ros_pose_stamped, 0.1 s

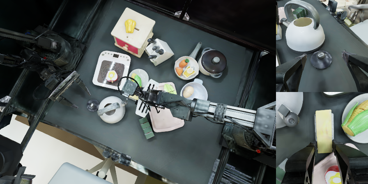R -43 31 37, 0 38 -92, 100 -1 -1, 27. L -156 258 61, -31 -91 -28, -95 32 0, 66. Camera -120 8 721, 14 6 -99, 40 -92 0
right_pose: {position: {x: -0.0430, y: 0.0310, z: 0.0372}, orientation: {x: -0.699, y: -0.688, z: -0.135, w: 0.139}}
right_gripper: {position: 0.0267}
left_pose: {position: {x: -0.1563, y: 0.2575, z: 0.0611}, orientation: {x: 0.467, y: -0.651, z: 0.348, w: 0.486}}
left_gripper: {position: 0.0665}

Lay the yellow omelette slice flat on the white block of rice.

right_pose: {position: {x: -0.0399, y: 0.0303, z: 0.0362}, orientation: {x: -0.700, y: -0.688, z: -0.135, w: 0.137}}
right_gripper: {position: 0.0237}
left_pose: {position: {x: -0.1542, y: 0.2577, z: 0.0620}, orientation: {x: 0.465, y: -0.652, z: 0.352, w: 0.485}}
left_gripper: {position: 0.0664}
